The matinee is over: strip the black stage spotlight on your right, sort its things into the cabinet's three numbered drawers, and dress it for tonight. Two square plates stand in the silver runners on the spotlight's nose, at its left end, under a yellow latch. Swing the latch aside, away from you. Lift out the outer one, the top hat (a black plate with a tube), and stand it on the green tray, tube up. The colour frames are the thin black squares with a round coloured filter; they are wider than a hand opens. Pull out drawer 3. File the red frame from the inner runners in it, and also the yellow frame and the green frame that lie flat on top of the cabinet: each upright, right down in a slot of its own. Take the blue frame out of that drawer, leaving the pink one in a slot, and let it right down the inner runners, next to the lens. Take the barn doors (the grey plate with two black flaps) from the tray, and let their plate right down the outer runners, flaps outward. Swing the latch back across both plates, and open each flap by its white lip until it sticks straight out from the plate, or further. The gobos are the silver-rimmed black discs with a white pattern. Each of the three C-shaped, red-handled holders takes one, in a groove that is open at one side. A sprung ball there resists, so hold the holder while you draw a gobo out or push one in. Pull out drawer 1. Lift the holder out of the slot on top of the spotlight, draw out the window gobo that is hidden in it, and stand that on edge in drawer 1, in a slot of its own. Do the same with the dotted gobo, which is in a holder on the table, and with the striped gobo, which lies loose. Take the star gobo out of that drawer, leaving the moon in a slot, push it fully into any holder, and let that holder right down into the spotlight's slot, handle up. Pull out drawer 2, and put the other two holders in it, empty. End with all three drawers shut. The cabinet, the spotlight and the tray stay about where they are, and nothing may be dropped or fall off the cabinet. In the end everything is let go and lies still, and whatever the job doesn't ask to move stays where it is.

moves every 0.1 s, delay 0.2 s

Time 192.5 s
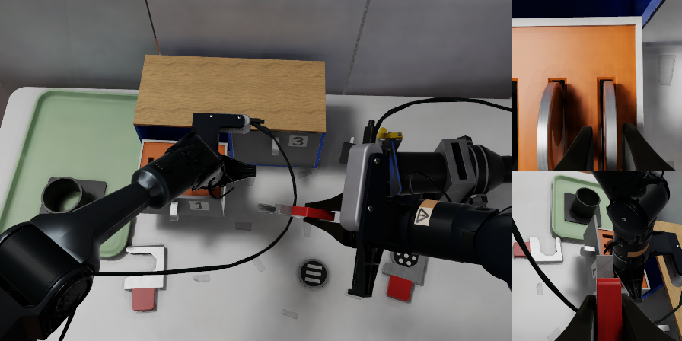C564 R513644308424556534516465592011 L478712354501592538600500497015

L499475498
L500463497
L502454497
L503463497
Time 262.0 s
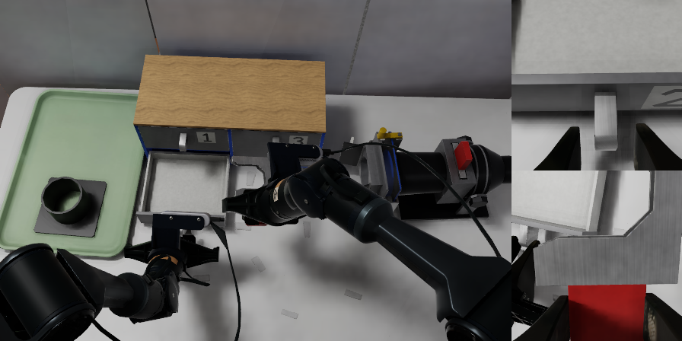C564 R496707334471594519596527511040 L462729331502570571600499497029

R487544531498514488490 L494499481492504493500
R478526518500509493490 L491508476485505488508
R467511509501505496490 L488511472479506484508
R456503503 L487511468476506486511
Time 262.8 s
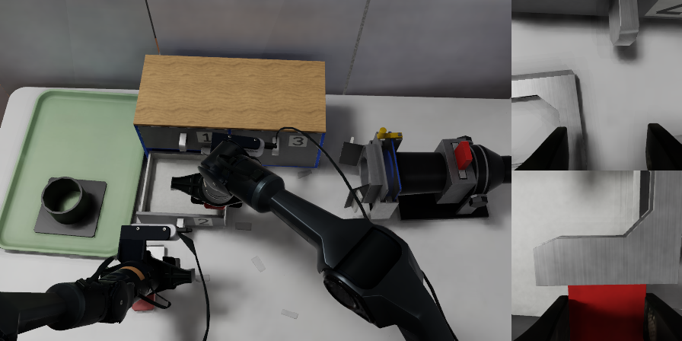C564 R475724347486597519599515496040 L456730314523588542597478494045

R497501500 L484504480487495511507
L481504483490493515500
L484502487494494515500
L487502488496494513500
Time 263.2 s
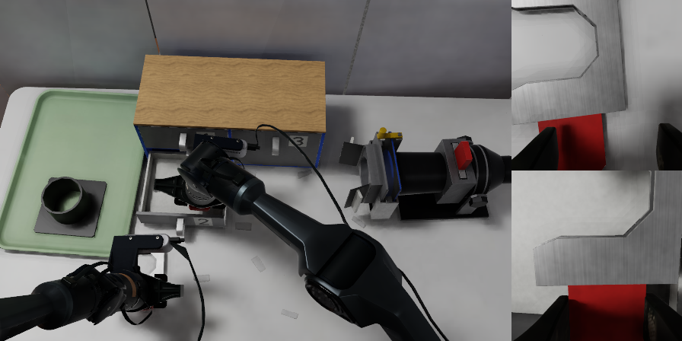C564 R471725346487597518599514495040 L450732304511597524599489501054

L492501495498496508500
L497500500500498504500
L500499502
L501500502
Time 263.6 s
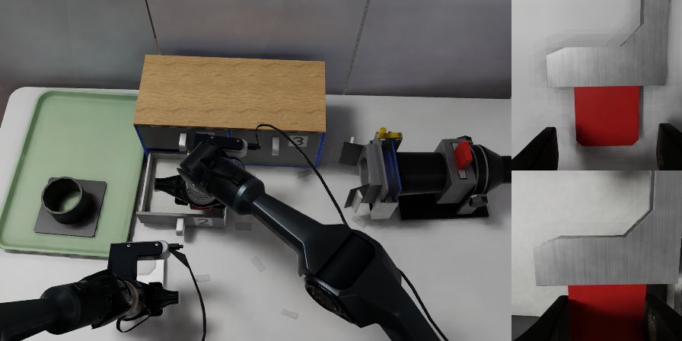C564 R472725347489597519599513495040 L446733300499598521600500507054

L501500503
L501500503
L501500502
hold
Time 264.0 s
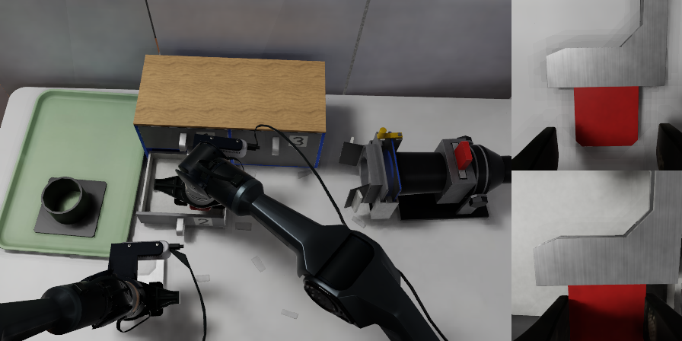C564 R472725346489597519599512495040 L447732301499598521600499506054

hold
hold
hold
hold
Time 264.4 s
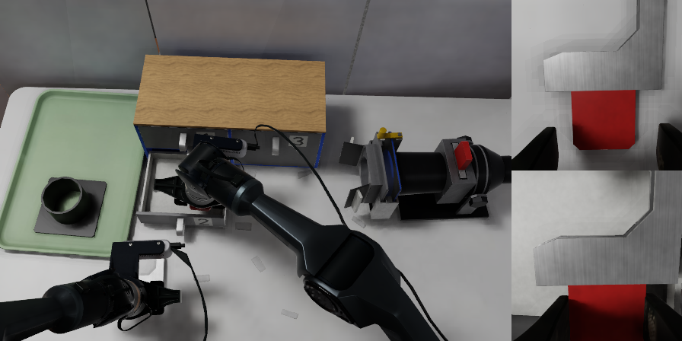C564 R472725346489597519599512495040 L447732301499598521600500506054

R500502500501500498490
R501506500502500497490
R501507500503500496490
R501508500501500497490
R501509500
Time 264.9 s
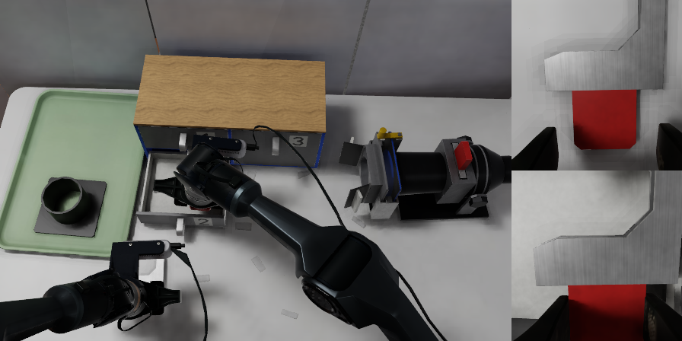C564 R472726347491597521599510495040 L447732301499598521600500506054

R501510500
R501509500499500499490
R500510500
R500510501
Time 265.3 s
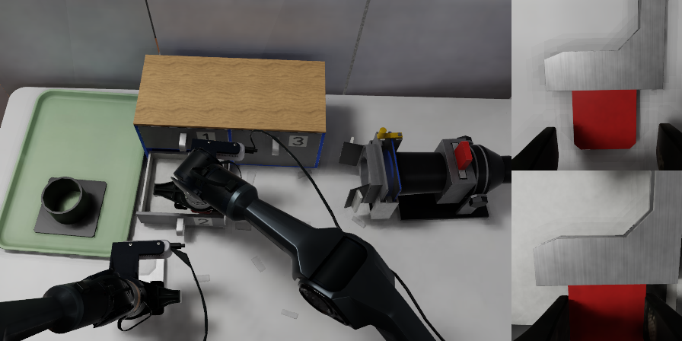C564 R472728346493598521600508495040 L447732301499598521600500506054

R499510501499500499490
R499506502
R501505501
R505505501
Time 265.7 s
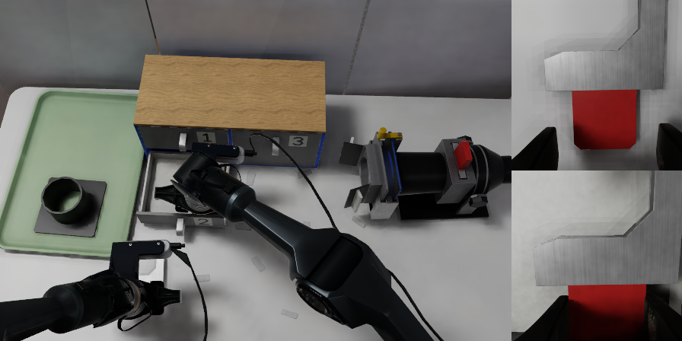C564 R472732346494598520600507495040 L447732301499598521600500506054

R506507501
R507507501499500500490
R504502503
R503500502
